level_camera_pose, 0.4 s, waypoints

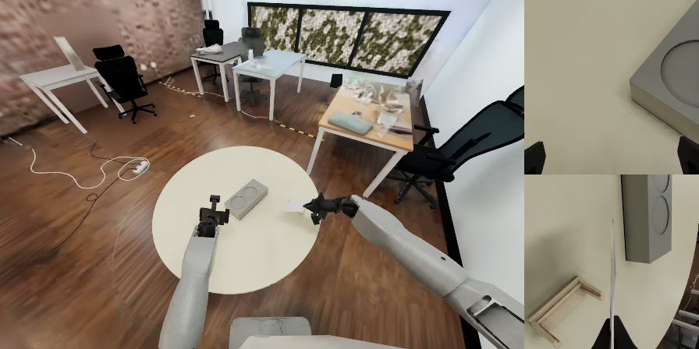R 217 705 424, -68 64 36, -44 -75 49, 2. L -225 760 427, -8 64 76, 99 14 -1, 89. Base. Camera 893, 1 75 66, 100 -1 0
R554676356432564536456425549002 L444690357492564576599514499089 B500500500

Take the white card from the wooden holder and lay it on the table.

R556693349417546531457411518000
